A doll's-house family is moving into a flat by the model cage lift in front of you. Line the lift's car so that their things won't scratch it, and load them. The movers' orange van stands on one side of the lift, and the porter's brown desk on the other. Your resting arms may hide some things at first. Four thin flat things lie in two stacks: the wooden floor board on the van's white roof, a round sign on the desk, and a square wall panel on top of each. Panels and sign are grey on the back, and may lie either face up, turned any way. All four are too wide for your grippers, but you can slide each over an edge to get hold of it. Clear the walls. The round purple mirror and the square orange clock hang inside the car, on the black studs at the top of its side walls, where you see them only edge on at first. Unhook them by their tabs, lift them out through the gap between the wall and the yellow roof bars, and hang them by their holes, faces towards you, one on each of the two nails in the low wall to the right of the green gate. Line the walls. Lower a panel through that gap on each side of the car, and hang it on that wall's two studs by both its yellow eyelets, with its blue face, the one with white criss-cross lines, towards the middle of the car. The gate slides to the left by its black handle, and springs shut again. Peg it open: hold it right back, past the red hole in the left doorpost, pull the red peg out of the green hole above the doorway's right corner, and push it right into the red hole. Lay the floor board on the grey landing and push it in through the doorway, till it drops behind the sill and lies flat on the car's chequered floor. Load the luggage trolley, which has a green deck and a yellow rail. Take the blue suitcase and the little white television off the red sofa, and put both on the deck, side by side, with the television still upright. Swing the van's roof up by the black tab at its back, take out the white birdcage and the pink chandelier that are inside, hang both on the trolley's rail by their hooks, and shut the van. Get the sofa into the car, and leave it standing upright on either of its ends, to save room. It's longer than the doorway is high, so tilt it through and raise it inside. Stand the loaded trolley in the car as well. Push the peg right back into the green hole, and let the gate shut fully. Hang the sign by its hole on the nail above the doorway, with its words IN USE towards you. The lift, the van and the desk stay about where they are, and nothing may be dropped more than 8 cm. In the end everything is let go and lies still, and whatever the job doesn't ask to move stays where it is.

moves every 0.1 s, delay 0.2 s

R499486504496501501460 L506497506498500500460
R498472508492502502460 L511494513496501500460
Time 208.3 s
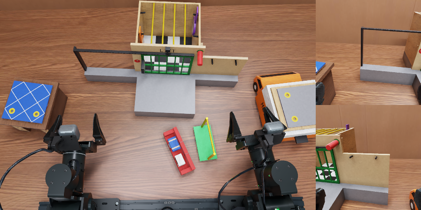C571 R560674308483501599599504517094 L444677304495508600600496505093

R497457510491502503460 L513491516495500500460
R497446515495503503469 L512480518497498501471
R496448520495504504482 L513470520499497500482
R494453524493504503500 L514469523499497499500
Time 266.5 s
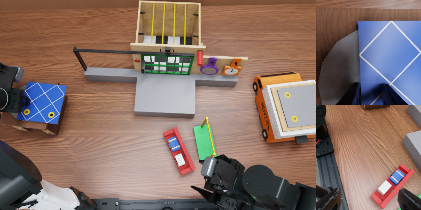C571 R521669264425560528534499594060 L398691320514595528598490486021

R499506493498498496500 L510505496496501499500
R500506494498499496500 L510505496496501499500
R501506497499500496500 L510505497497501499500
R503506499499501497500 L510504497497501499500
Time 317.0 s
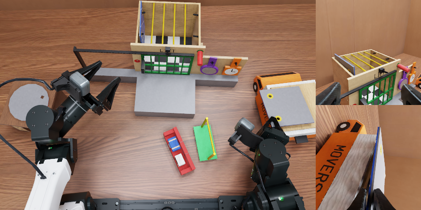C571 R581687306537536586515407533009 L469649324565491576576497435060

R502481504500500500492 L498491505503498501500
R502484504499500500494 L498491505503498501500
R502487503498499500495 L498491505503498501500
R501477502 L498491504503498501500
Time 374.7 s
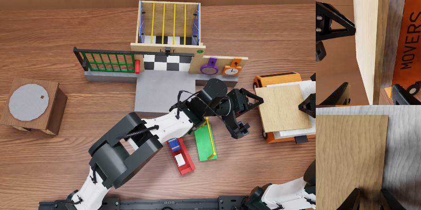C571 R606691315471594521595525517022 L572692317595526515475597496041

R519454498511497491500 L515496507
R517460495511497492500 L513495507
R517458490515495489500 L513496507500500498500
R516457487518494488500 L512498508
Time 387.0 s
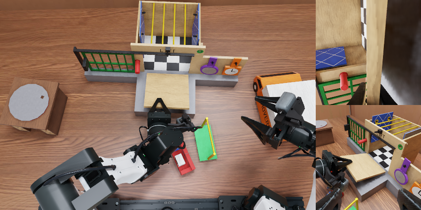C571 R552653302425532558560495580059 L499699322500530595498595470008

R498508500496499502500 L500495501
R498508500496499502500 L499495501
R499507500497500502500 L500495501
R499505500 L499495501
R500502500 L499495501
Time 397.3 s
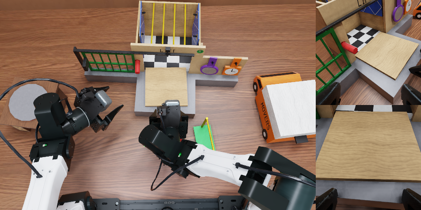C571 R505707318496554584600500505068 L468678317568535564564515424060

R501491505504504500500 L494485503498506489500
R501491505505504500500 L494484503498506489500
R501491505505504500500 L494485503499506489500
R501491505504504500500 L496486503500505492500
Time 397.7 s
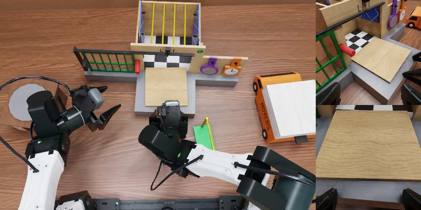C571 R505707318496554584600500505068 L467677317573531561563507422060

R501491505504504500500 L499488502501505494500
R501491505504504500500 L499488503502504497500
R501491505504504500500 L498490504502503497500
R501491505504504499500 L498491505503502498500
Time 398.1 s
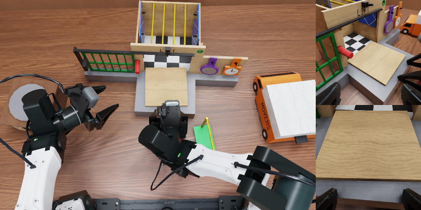C571 R505707318496554584600501505068 L466675317577527558561500420060

R501491505504504499500 L498491505503502498500
R501491505505504500500 L498492505502502499500
R500490505505504500500 L498493504502502499500
R500490505505504500500 L498492504502502499500
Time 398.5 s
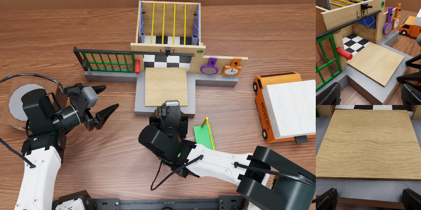C571 R505707318496554584600500505068 L466675317577526558560499420060

R501491505505504500500 L498492504503502499500
R501491505505504500500 L498492505503502499500
R501491505504504500500 L498492505503502499500
R501491505504504500500 L498492505503502499500
R501491505505504500500 L498492505503502499500
R501491505505504500500 L498492505503502499500
R501491505504504499500 L498493504503501499500
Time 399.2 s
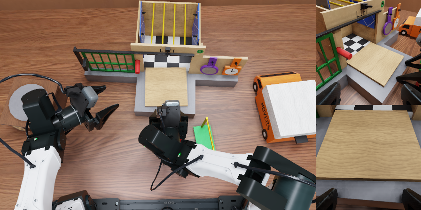C571 R505707318496554584600501504068 L466675317577527558560499420060

R501491505504504499500 L498494502
R501491505505504500500 L499497501
R500490505505504500500 L499498501
R500490505505504500500
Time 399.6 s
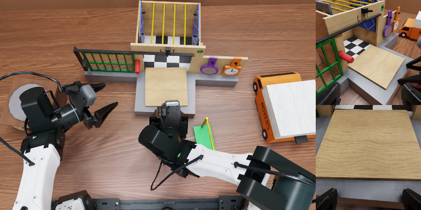C571 R505707318496554584600500504068 L466673317578524557559500419060

R501491505505504500500
R501491505504503500500
R500491505504503500500
R500491505504503500500
R501491505504503500500
R501491505504503500500
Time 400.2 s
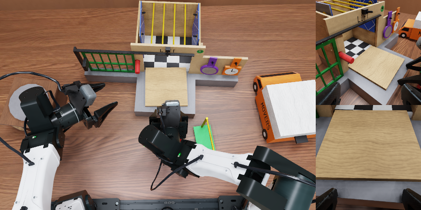C571 R505707318496554584600500504068 L465673318578524557559500419060

R501491505504504500500
R500495505504503500500
R499498506505503500500
R500502506504503499500
R502505504503503498500
R503505505503503498500
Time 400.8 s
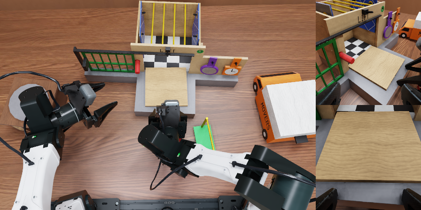C571 R504707319495553585600502504068 L465673318578524557559500419060

R503508505503503497500
R504508508502503497500
R505509509500503496500
R504509511499502496500
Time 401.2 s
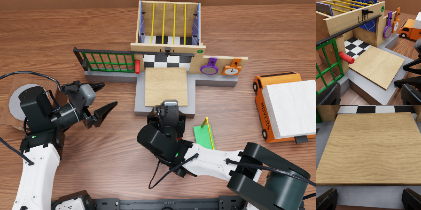C571 R503708320496550586600503503068 L465673318578524557559500419060

R504509514499502497500
R503509518500502497500
R502509520500502497500
R501509521500502497500
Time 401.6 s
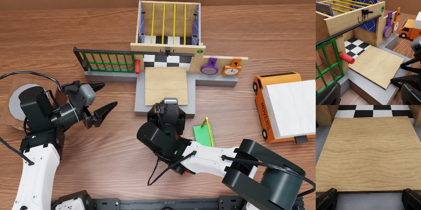C571 R504708323498548588600502501068 L465673318578524557559500419060

R501509522499502497500
R501509522499502497500
R501509522499502498500
R501509522500502498500
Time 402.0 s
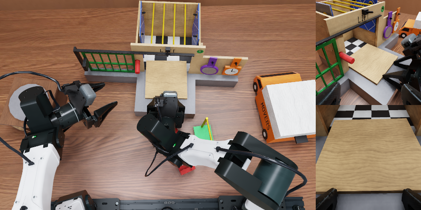C571 R504708328500546589600502499068 L465673318578524557559500419060

R501509522
R501509522500501497500
R502509522
R502509522500500498500
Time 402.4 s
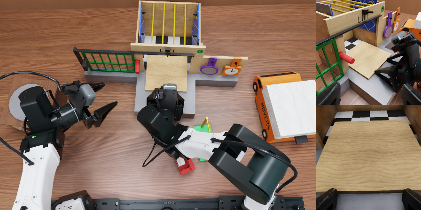C571 R504708336503543590600502496068 L465673318578524557559500419060

R502509522500499498500
R502509521500499497500
R502509519500500497500
R501509516499500497500
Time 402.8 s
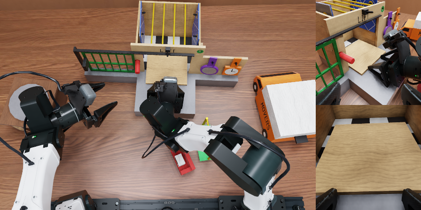C571 R504708342503541591600503496068 L465673318578524557559500419060

R501509511499500497500
R502509511
R502509511
R502509513499500498500
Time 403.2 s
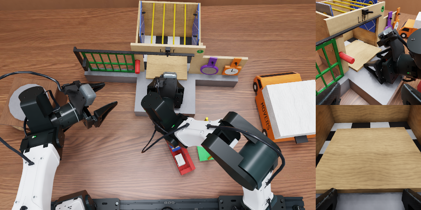C571 R504708346503539592600502496068 L465673318578524557559500419060

R502508513
R502508512
R501508509
R501508506
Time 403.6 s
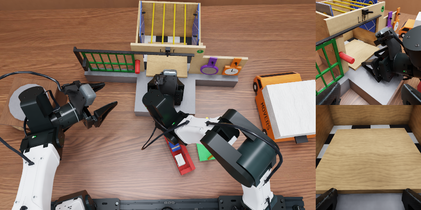C571 R504708348502539592600501497068 L465673318578524557559500419060

R501508505
R501508505
R501509505
R501508504
R501508504
R502508504
R501508504
R501508504
R501508504
R501508504
R501509504
R502508503
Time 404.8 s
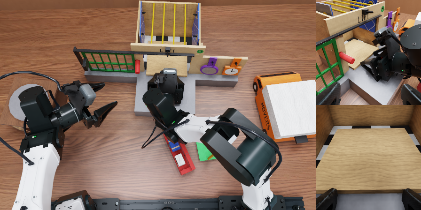C571 R504708349502539592600501497068 L465673318578524557559500419060

R502508501
R502508501
R502508501
R503508503499501499500
R503508506
R503508508
R503508508
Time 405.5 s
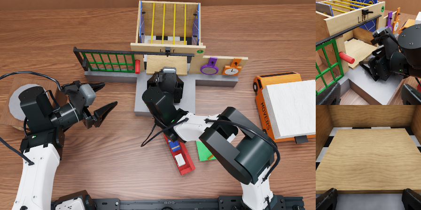C571 R504708351503538592600501497068 L465673318578524557559500419060

R503508508
R503507508
R503507509499500499500
R503507509
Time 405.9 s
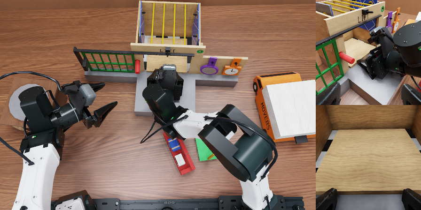C571 R504708353503538593600501496068 L465673318578524557559500419060

R503508509
R503507509
R503507508499500499500
R503507508
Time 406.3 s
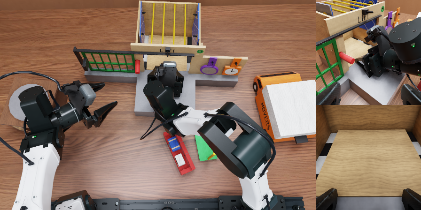C571 R504708356503537593600501496068 L465673318578524557559500419060

R503507506
R502507504
R502507501
R502507501
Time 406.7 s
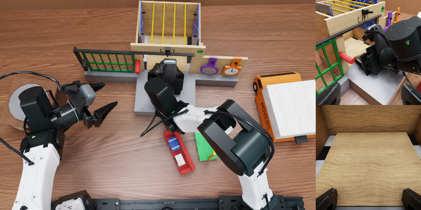C571 R505708358503537593600501497068 L465673318578524557559500419060

R502507501
R502507501
R502507501
R502507501
R501502492
R500498484
R499493476
R501489470
R499482466500501500491 L510507490498502504485
R501476465501502500491 L519514480496504507485
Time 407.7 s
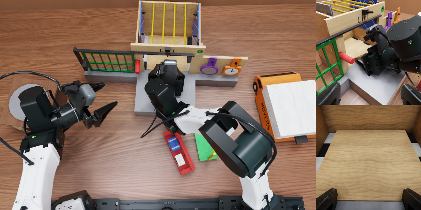C571 R505708357503538592600501497068 L465673318578524557559500419060

R503470466503502500495 L526518474497505511493
R511460473503503502500 L529520471499505513500
R520451480504504503500 L528528469496505513500
R525444485504504504500 L526532469494504513500
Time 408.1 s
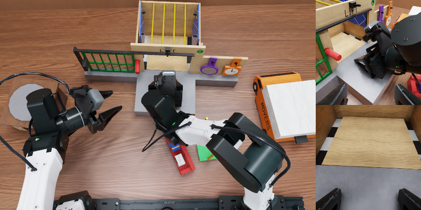C571 R505707345501544590600497500060 L471675312580530552555498417046

R520453490505504504500 L518528477496502511500
R523461488503502504500 L517528476496501512500
R529467485500501503500 L520530473494502512500
R536466482499501503500 L523533469493502513500
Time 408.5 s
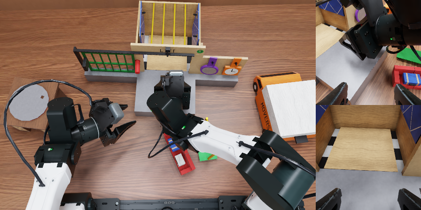C571 R510695339501545589600497500060 L480680304579540546549501413046

R525466488502501504500 L515528477493500510500
R526474486501500503500 L514529478492499511500
R531483482499499501500 L517531475492499512500
R539484479498498501500 L520534469491501513500
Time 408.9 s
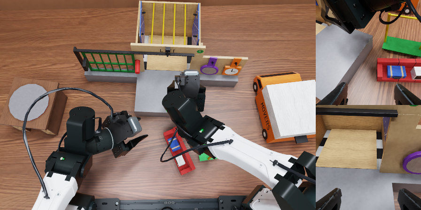C571 R519688335500549587600498500060 L489685296578549539543503410046

R528482485 L511530478493498511500
R527485485500497501500 L510530480493497512500
R531490482498497500500 L514531476493498512500
R538490479497497500500 L518534472492500514500
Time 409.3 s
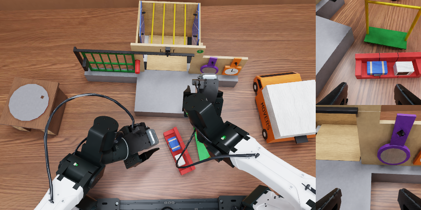C571 R529686329499553585600500501060 L497691288575559532538502407046

R526487485500497501500 L509530481494497512500
R524489484500496500500 L506526487496496510500
R528493481498495499500 L506522490497496508500
R536492478497495499500 L508525486496498509500
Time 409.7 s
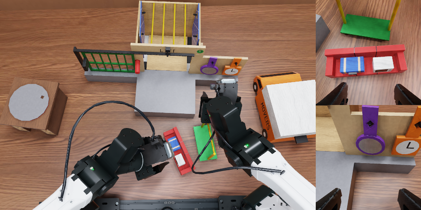C571 R540684324497558582600501503060 L504697279569568524533500406046

R524490485499495499500 L504520490497498508500
R522490485499494499500 L502516495499497506500
R526493482496494498500 L502513500501497503500
R533489479496495498500 L503513501501498503500
